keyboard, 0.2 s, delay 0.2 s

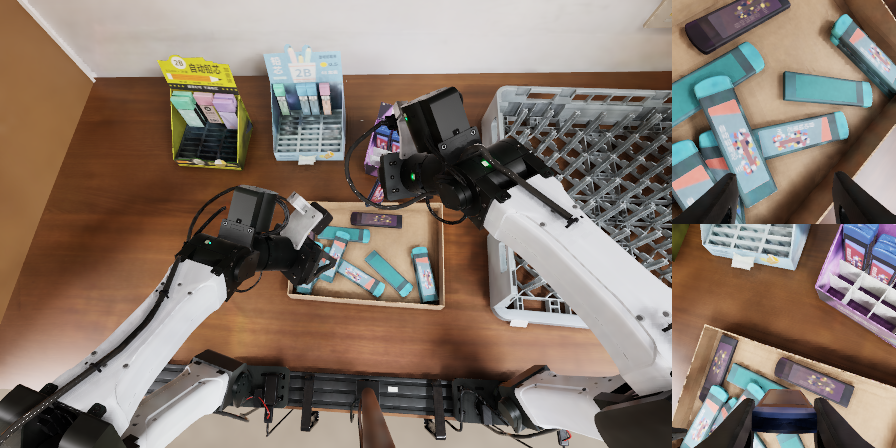R 53 533 303, -36 80 48, 93 26 26, 30. L -72 639 197, 61 76 20, 65 -35 -67, 44. Camera 750, -7 93 37, 100 7 0

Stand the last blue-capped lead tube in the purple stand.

R> d8 r2 w8 e8 l3 x10 L> d2 f4 w1 q3 j4 x1
